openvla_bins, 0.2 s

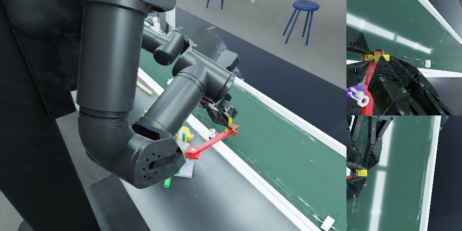R 191 -5 863, 49 34 80, 67 45 -60, 13. L 190 27 909, 54 84 -8, -75 43 -50, 14. Camera 717, 0 -75 -66

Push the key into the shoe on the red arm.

128 132 131 128 128 128 0 128 128 128 128 128 128 0
